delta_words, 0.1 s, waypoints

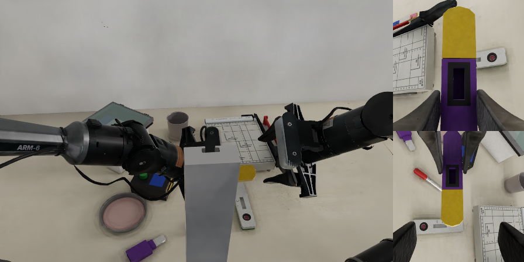R 136 396 418, -57 72 39, -4 -50 86, 75. L 29 462 440, 54 72 43, 7 47 -88, 31. Camera 603, 0 62 79, 100 0 0

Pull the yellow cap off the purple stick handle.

R right 1 down 4 tipnear 1 tipright 1 open 1 L right 3 up 8 near 1 tipaway 1 ccw 1 tipright 2 close 31
